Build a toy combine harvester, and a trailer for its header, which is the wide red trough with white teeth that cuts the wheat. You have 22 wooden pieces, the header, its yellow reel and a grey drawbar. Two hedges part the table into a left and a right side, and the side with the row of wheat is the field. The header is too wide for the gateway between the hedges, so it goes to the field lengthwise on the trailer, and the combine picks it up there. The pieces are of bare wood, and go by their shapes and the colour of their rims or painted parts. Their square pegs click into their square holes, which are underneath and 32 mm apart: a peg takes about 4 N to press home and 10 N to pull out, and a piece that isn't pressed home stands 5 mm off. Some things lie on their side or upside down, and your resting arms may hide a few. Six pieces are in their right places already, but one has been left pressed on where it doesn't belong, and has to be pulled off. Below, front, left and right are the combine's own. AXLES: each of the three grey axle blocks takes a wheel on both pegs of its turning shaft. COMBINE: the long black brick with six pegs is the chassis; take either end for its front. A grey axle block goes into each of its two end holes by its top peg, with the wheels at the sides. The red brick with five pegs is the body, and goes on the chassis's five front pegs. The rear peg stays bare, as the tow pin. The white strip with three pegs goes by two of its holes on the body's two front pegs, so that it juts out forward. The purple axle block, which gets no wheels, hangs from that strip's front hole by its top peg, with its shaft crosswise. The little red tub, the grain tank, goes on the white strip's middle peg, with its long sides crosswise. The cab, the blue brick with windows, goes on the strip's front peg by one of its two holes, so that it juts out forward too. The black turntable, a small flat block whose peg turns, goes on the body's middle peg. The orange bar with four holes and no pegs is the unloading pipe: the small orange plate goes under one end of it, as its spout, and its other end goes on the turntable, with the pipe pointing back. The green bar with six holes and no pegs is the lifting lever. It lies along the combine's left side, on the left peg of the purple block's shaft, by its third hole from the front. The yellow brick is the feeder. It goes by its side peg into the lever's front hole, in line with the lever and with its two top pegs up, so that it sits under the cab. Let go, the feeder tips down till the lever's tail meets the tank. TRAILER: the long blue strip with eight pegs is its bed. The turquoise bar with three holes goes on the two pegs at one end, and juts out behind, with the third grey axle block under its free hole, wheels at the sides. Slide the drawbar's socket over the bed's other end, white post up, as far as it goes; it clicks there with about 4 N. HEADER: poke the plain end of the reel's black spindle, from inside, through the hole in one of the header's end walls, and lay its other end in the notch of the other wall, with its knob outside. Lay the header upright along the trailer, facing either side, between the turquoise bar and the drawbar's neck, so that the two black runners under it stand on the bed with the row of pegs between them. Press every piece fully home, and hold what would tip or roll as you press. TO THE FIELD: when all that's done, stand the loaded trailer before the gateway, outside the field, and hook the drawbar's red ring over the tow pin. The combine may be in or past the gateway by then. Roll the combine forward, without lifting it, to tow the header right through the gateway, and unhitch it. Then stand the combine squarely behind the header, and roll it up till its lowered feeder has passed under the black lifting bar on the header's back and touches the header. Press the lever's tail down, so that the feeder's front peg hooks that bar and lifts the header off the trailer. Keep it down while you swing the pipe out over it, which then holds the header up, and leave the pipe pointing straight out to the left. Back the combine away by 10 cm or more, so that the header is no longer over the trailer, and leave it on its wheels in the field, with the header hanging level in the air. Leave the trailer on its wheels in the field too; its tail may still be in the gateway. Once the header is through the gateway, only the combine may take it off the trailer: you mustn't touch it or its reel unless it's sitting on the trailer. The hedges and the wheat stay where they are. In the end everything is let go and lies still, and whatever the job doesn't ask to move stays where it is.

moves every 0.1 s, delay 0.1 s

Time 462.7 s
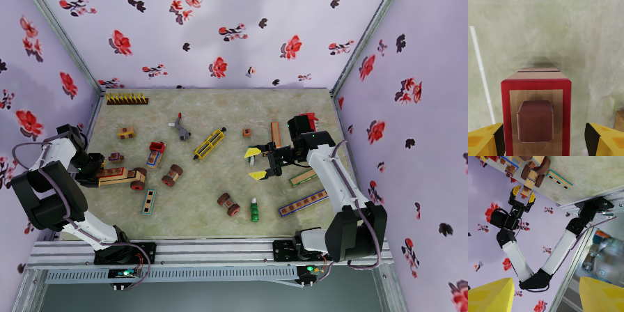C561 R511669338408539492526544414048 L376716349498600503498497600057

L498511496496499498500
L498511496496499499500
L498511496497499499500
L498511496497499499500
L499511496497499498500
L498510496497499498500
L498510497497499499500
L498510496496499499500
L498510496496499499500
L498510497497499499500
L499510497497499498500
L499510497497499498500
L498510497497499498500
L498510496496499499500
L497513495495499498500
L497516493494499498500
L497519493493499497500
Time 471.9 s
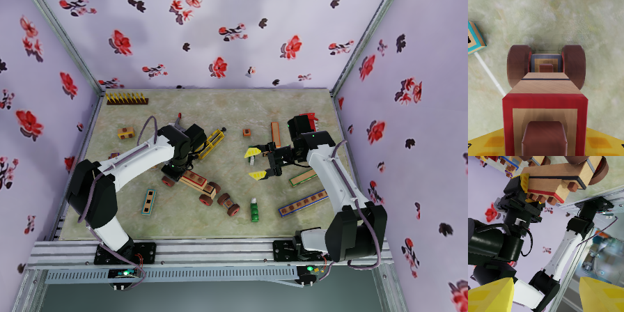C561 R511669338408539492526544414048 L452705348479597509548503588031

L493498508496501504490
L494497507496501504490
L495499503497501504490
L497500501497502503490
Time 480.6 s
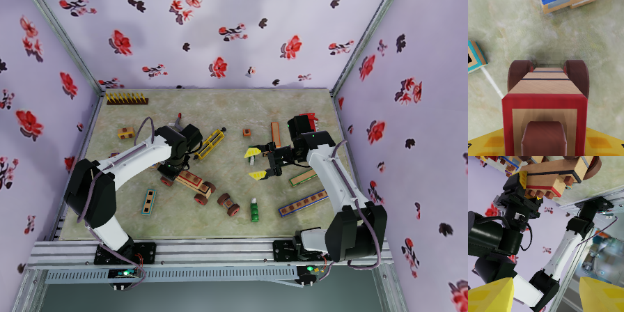C561 R511669338408539492526544414048 L447707350476597510549502587031

L500495501
L501495501
L501495501
L501495501
L501495501
L501495501
L501496501
L501497501
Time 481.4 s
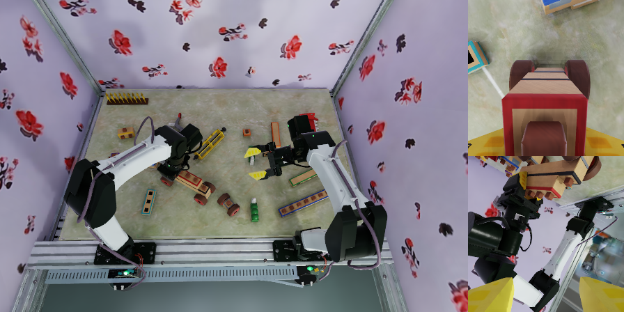C561 R511669338408539492526544414048 L447706350476597510549503587031

L500498501
L500498501
L500498501
L500498501
L500498501
L500498501
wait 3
L501500501499500500490
L502501502497500500490
L503503503495499501490
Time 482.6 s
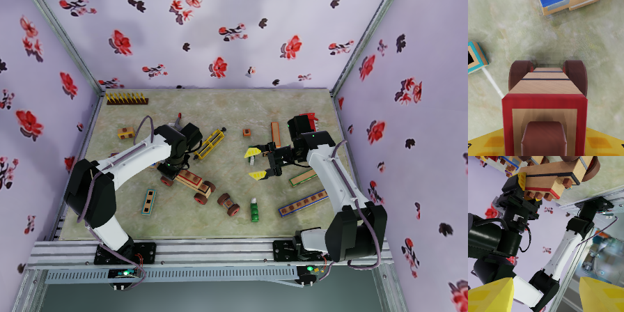C561 R511669338408539492526544414048 L447705351477597511549502587031

L503507503493499502490
L502511499493499502490
L501510496494500501490
L500508495495500500490
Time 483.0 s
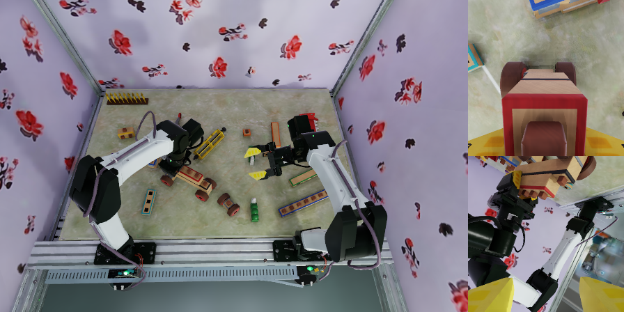C561 R511669338408539492526544414048 L448705353475597509548504588031

L501507495496500500490
L501507496496500500490
L501507496496500500490
L502507496497500500490
L502507496497500500490
L502507496497500500490
L502507496497500500490
L502507496497500500490
L501507497497500500490
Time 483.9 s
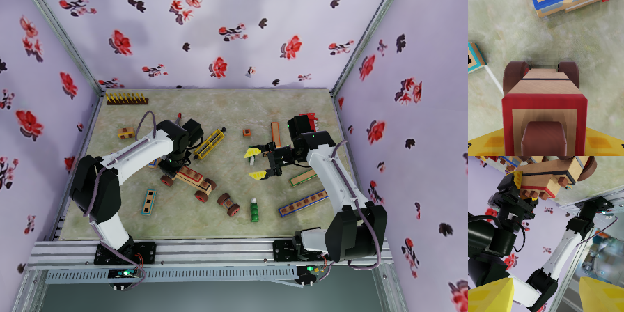C561 R511669338408539492526544414048 L448705352476597507548505588031

L501506497
L500505497
L500503498
L500503498
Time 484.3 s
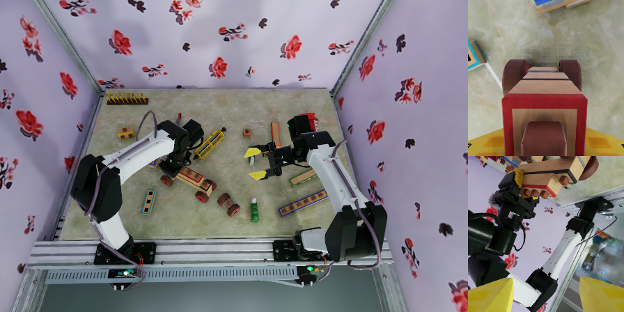C561 R511669338408539492526544414048 L448706352476597506548507587031

L500503498
L500503498
L500503498
L500503498
L500503498
L500503498
L499502498
L499501499
L499501499
hold
L499501499
hold
hold
hold
hold
hold
L500501499
L500501498
L500501498
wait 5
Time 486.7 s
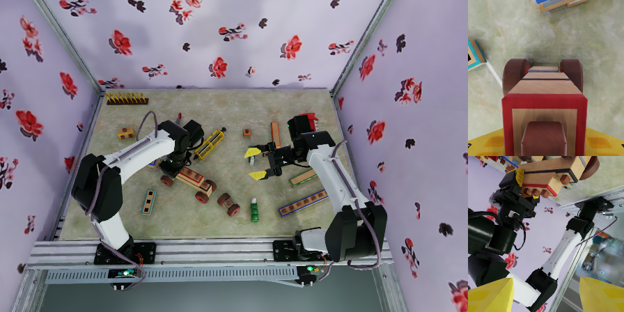C561 R511669338408539492526544414048 L448706352476597505548507587031

hold
hold
hold
L501500500
L502500499
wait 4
L502500499500501500490
L502500499
L502500499
hold
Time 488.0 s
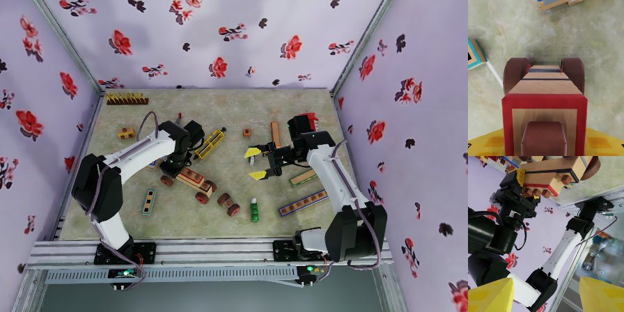C561 R511669338408539492526544414048 L448707351476597505548508587031

hold
hold
L499500501
L498500501
L498500501
L498500501
L498500501
L498500501
L498500501
hold
hold
L499499502500499500490
L497499502
L498499502
L498499502
L498499502
L498499502
L498499502
L498499502
L498499502
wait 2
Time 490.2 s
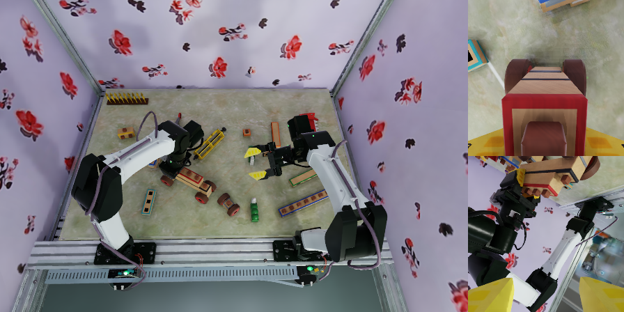C561 R511669338408539492526544414048 L448707351475597505548508587031

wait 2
L502500501
L502499500
L502499501
L502499501
L502499501
L502499501
L502499501
L502499501
L502499501
L502499501
L502499501
L502499501
L502499501
L502499501
L502499501
L502500501
L501502501
L501504501
L501505501
L501506500
L501507500
L500507499
